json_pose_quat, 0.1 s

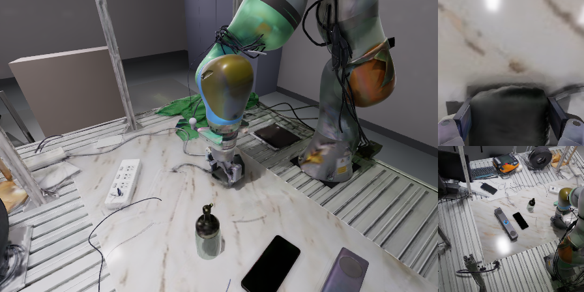R 376 -161 12, -5 -9 -99, 16 -98 8, 80. Camera 731 317 574, -47 -66 -58, -81 58 0
{"arm": {"position": [0.376, -0.161, 0.012], "rotation": [0.042, 0.995, 0.081, -0.027], "gripper": 0.080}}

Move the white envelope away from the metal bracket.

{"arm": {"position": [0.375, -0.161, 0.011], "rotation": [0.042, 0.996, 0.078, -0.028], "gripper": 0.088}}
